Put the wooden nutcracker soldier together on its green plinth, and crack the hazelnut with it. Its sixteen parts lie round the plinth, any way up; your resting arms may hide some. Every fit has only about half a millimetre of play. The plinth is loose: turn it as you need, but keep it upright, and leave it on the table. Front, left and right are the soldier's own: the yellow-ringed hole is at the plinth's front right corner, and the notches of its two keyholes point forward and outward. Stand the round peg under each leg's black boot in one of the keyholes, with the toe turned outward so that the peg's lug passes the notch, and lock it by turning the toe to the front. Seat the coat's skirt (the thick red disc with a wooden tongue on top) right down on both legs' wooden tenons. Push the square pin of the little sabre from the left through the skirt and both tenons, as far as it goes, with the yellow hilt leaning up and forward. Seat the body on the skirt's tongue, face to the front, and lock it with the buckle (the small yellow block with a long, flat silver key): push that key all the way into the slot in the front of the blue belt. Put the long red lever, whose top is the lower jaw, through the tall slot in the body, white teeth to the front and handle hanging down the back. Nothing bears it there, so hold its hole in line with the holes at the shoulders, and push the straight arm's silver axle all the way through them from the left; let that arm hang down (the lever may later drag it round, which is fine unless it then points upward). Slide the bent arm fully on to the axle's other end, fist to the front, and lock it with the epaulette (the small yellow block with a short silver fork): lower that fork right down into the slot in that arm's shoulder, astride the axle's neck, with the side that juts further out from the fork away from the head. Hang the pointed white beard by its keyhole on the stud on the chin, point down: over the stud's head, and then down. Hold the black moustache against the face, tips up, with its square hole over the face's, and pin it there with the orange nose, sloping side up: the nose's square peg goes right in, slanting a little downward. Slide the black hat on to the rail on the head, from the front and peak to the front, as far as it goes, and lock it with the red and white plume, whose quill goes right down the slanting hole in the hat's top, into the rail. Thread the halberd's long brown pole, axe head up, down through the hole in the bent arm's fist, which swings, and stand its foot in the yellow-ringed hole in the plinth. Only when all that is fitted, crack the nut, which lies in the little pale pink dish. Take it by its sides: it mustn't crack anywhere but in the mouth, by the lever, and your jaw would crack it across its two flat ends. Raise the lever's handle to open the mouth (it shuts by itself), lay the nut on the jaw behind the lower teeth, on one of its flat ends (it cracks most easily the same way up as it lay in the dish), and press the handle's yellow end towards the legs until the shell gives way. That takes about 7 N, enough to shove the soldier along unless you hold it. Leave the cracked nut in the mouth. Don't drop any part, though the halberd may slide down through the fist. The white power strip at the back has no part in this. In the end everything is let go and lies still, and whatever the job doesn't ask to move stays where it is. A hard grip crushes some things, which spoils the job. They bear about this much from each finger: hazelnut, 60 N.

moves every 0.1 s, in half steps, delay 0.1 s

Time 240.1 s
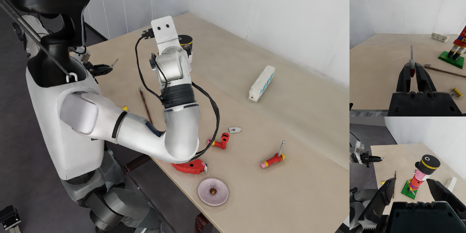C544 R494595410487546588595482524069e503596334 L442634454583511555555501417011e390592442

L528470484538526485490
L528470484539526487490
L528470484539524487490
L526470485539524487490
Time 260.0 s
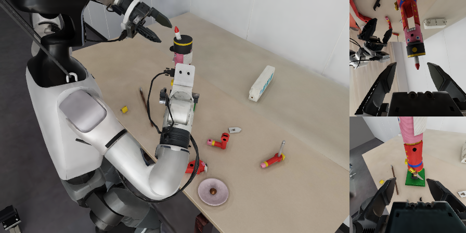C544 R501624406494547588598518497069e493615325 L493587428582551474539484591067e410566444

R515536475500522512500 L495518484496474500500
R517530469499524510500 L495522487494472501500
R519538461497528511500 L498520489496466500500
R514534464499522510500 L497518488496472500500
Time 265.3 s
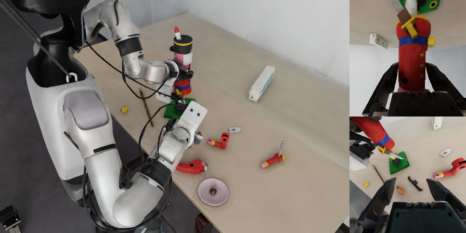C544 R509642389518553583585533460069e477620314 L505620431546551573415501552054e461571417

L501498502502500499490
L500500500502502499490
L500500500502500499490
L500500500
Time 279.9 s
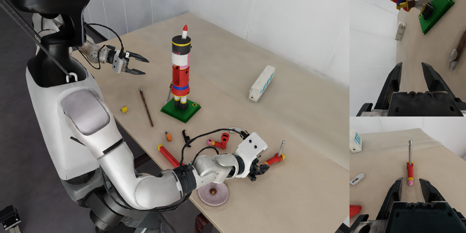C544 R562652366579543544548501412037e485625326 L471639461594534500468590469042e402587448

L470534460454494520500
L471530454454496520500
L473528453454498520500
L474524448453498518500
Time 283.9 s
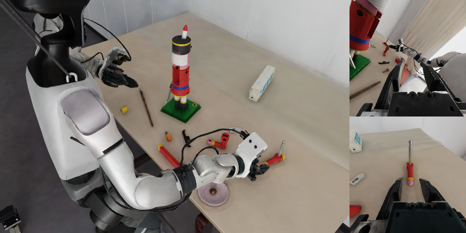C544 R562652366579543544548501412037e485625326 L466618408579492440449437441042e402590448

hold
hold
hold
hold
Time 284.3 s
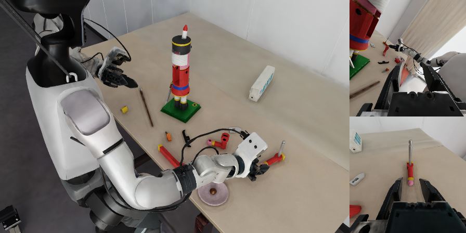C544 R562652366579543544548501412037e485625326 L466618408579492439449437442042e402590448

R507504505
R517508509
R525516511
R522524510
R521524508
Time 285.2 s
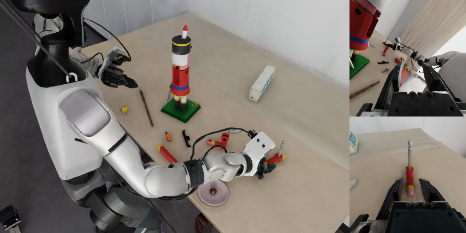C544 R568654369579543544548502412037e490624333 L466618408579492439449437442042e402590448

R509514508
R508514507
R508514507
R505510504
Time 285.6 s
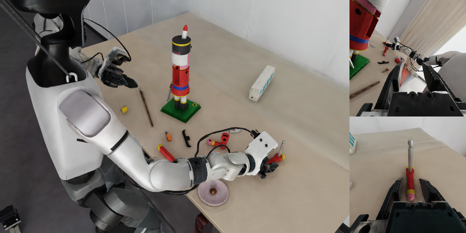C544 R571655370579543544547502412037e491624336 L466618408579492439449437442042e402590448

R500508504
R498506504500498500468
R499504505500498500468
R497504506500498500483
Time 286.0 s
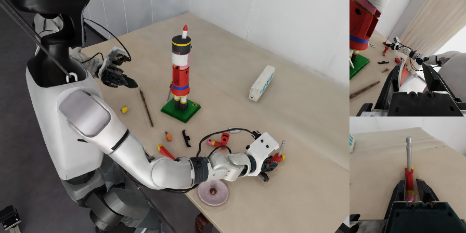C544 R571656370579543543547502412015e492623337 L466618408579492439449437442042e402590448

R497504506498498501492
R497504506498498501492
R498504504498498501492
R498502504
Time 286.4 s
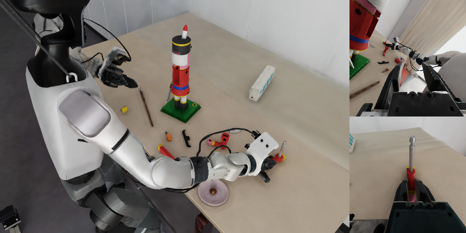C544 R571656370579543544548501412014e492623337 L466618408579492439449437442042e402590448

R498502501
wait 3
R498498501 L504494500500502496500
R498492501 L507488500498506492500
R499480498 L518474499494512482500
R500468496 L527464503491516477500
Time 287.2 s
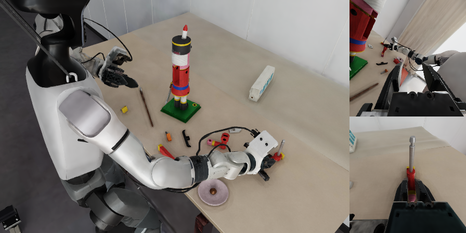C544 R570656371578544544549501413014e492623336 L467617407577488437444439444042e404591449

R490454503507498496490 L533456501490522471500
R478446510512494497490 L538452506488522468500
R462442522519486496490 L536456507489520469500
R449440532523480496490 L533460509491516473500
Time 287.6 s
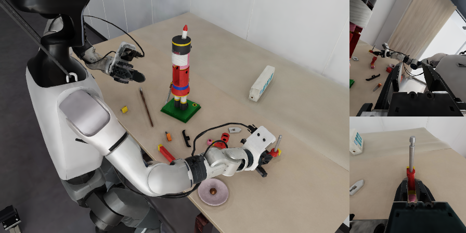C544 R567651372576544548553503415014e490623332 L472610406563471428427447457042e411594451

R454448529521482497490 L524468509493512481500
R454448532521482497490 L518474508496506486500e509518499
R449448532524480498490 L514478508496504489500e501520497
R445450532524480498490 L512478505497504488500
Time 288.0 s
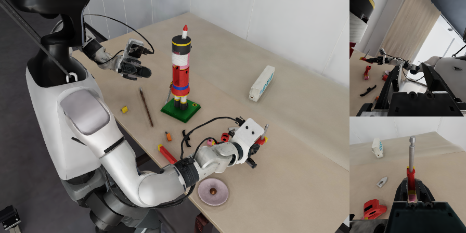C544 R557645378568539562563512423014e486624326 L476607407555462425419452465042e417597452

R443448529524478498490 L508482502501504490500
R441446530524478498490 L505488504
R440448528524478498490 L504490502
R440448528524478498490 L504490502
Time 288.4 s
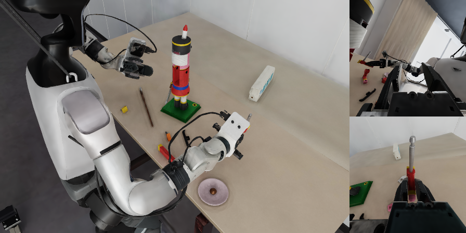C544 R545640384557532575573521435014e482625322 L476605407552460425417455467042e417599451

R437448527524478498490 L502490503e489512497
R440448524525480499490 L504490502e489514497
R437448523525480499490 L504494502
R436448521525478499490 L503494501
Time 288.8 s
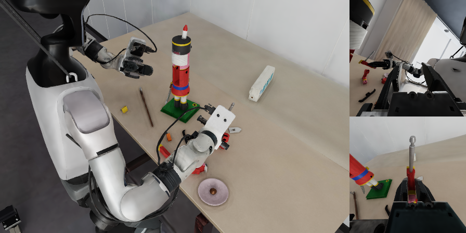C544 R533634390545523586582529450015e478625319 L477605408552459425417455467042e416601451

R439448522525478499490
R439450519524478502490e479510496
R436450517524478502490e477510497
R438456513522480501490 Le491516496
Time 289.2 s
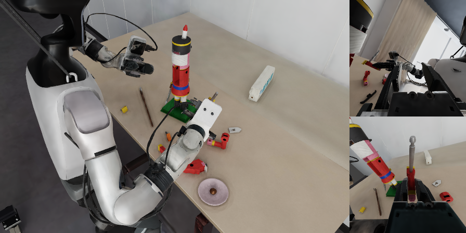C544 R521627394530512595588535467015e475626318 L477604408552459425417456467042e415601451

R437456511522478501490 Le488518495
R435452512523476503490
R441456509523478503490 L501496502
R438456508524478505490
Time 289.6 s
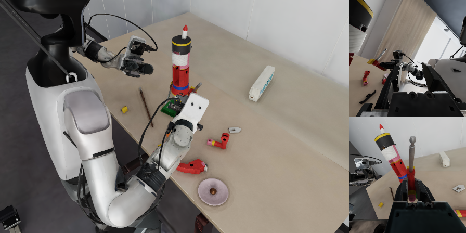C544 R507619398513500599591539488015e472627317 L477604408551459424416456467042e414603451

R432456507525476506490
R439460506522478506490
R441458502522478506490
R443460501522478506490 Le493514495
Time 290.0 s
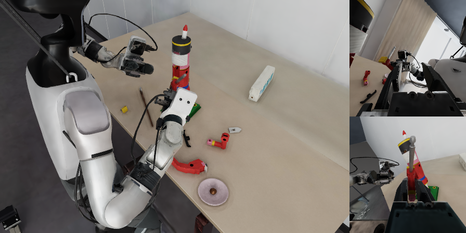C544 R497614399500490599591541504015e470628317 L477604408552459425417456467042e414603451

R446462499520478507490 Le493516495
R467476499515488505490
R473480497513490506490 L502496499
R476480498513490506490
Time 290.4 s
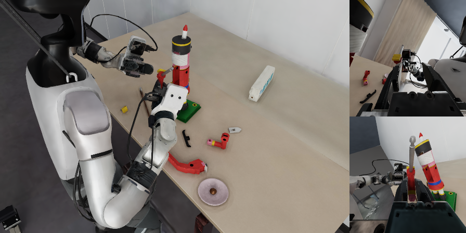C544 R489609400489481597589542519015e469629317 L477604408551459425417456467042e413604450

R475480496512490505490
R479480496510492506490
R484482496509494504490
R489486497507494505490 Le493516495
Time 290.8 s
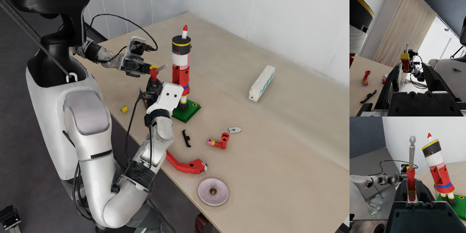C544 R484606400482475595587542527015e469629318 L477604408552459425417456466042e413605450

R489486497507494505490 Le493516495
R489486497508494507490
R486488496508494507490 L501496502
R492490498507496505490
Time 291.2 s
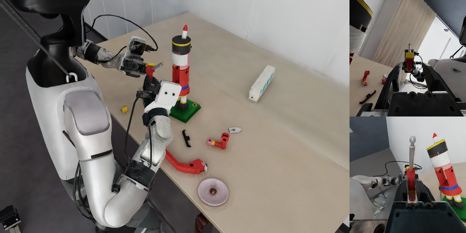C544 R482604400479473594585542532015e469629318 L477604408551459425416456467042e412606449

R496492498506498503490
R501494497
R505496497
R505496497
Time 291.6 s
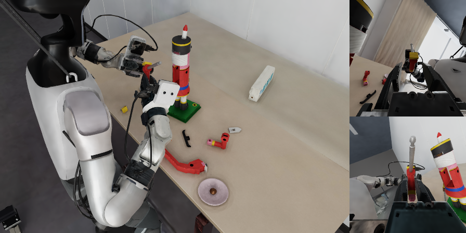C544 R480603400476470592584541535015e469630319 L477604408552459425417456467042e412606449

R508496498
R506498499
R505500497
R503500498
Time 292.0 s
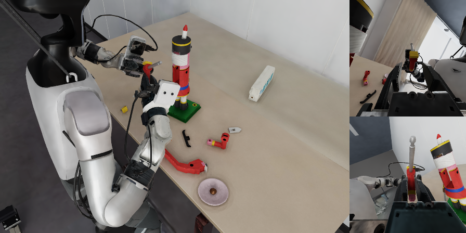C544 R481603400477469592584542535015e469630319 L477604408552459425417456467042e412606449

hold
hold
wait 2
L503496494
L504492486
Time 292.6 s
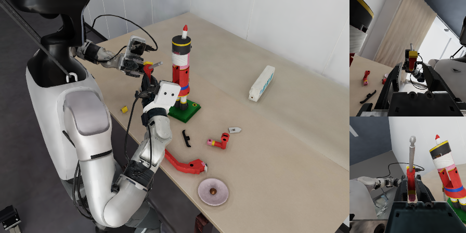C544 R481603400478469592584542534015e469630318 L477604408552459425417456466042e412606449

L506486478502502499500
L506484475
L506484478
L505488481
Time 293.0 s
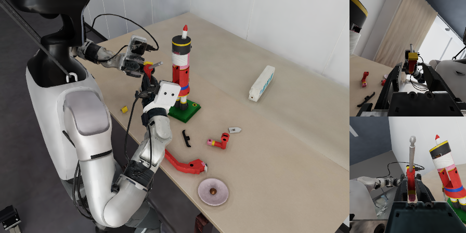C544 R481603400478469592584542534015e469630318 L478603405552460425417456466042e413607450

L506490483
L509490483e507516496
L506490487e504516495
L505490488
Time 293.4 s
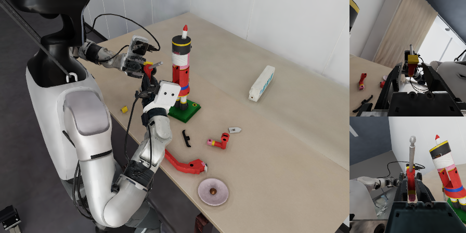C544 R481603400478469592584542534015e469630318 L480601402552460425417456466042e414608449

L505490488
L503494489
L500496493
L500496496502502499466
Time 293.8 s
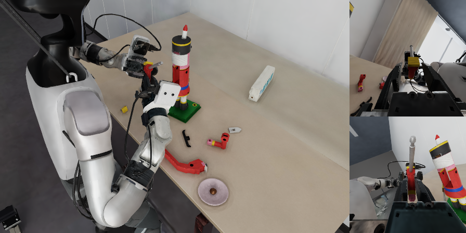C544 R481603400478469592584542534015e469630318 L480601401552460425417456466042e415609449

L498496497502502499466
L498496497502502499480
L499496498499502498489
L499496498499502498489
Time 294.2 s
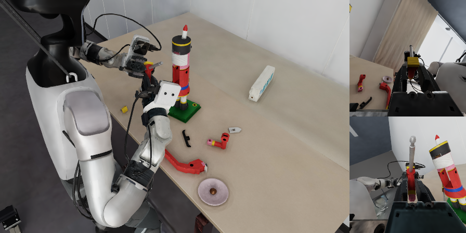C544 R481603400478469592584542534015e469630318 L480600401552461424417456466020e415609449

L499498498500502500489
hold
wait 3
R498502501498500501514
R498502501498500501511
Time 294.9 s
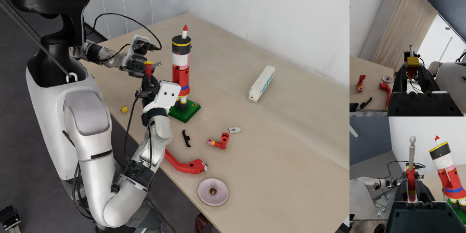C544 R481603400478469592584542534016e469630318 L480600401551461424417456466020e415609449

R500500500500500500507
hold
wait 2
R504502491
R506506483
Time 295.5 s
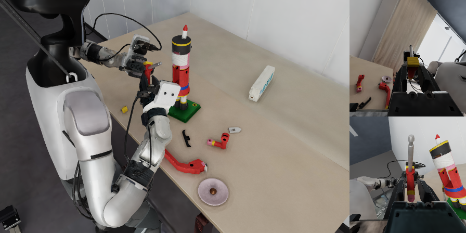C544 R481603399477469592584542535025e468629318 L480600400551461423416456467020e415609449

R511510471
R512508465
R513508467
R512504472
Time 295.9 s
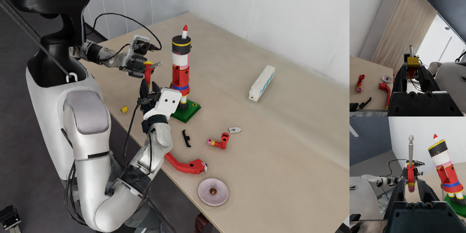C544 R482605395477470592583543535025e466628315 L480600401551461423416456467020e415609449

R510504478
R510504481
R509504483
R509504483
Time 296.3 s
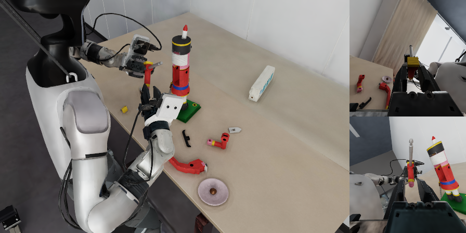C544 R483606391477469592583543535025e463626312 L480600401551461423416456467020e415609449

R509504483
R510504485
R508502491
R506500494
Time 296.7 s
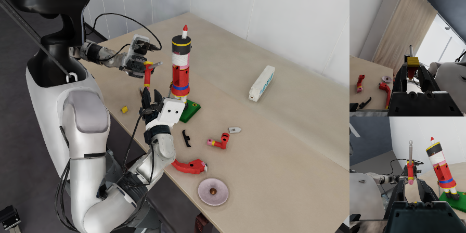C544 R483607389477469592583542535025e463625311 L480600401551461423416456467020e415609449

R505500497
R503500498
hold
R503502498
hold
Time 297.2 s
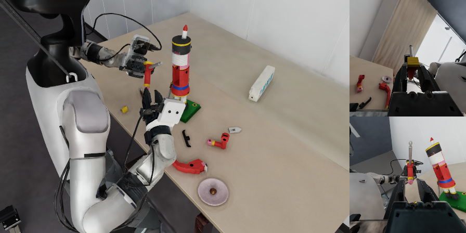C544 R484607388477469592584542535025e462625311 L480600401551461423416456467020e415609449

hold
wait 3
L499506503504498500490
L498514508510496501490
L496532516523492503490
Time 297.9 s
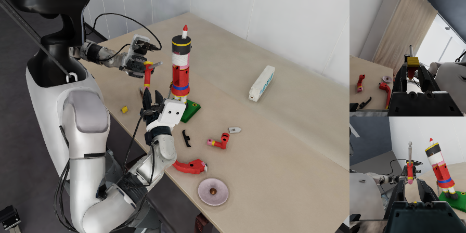C544 R484607388478469592584542535025e462625311 L480601401552461424417456466020e415608449

L492546521533492504490
L489560529541490506490
L485566534544490509490
L481568539545490511490
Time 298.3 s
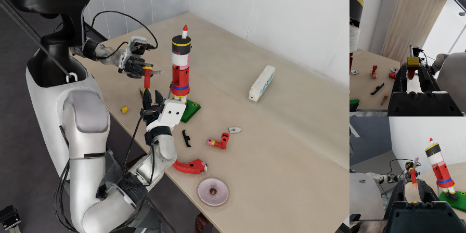C544 R484607388478469592584542534025e462625311 L478610406558481421422462451020e410604450

L479566543546492512490
L476566546546492512490
L473566548546492515490
L466564552544494516490
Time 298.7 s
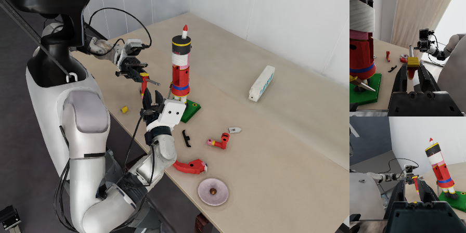C544 R484607388478469592584542534025e462625311 L474621414563508423427471438020e405598449

L463560556545496518490
L476540537530498512490
L472538539529498513490
L465544548533496518490
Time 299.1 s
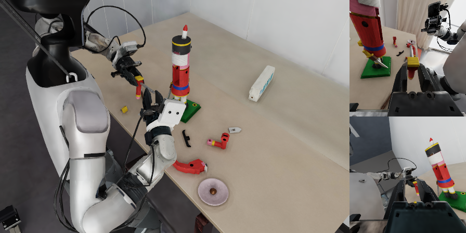C544 R484607388478469592584542534025e462625311 L470627420563527427430479432020e402593448

L470536540529496513490
L467534542530496515490
L459538552533496518490
L464532546528496516490
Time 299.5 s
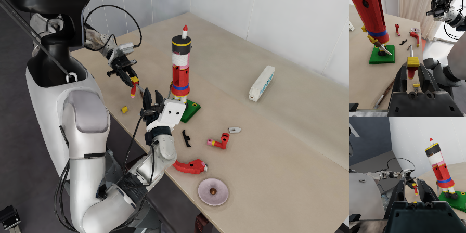C544 R484607388478469592584542534025e462625311 L464633427561544434433486427020e399589447

L461530548528496516490
L454530557532496519490
L458526547526498517490
L457522549527498519490
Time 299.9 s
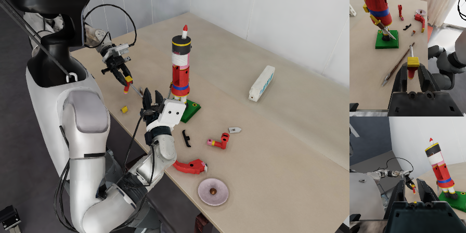C544 R484607388478469592584542534025e462625311 L457637436557562446435493424020e397584445

L453520551528498521490
L453520551525496520490
L460522542522496517490
L462522538518496515490
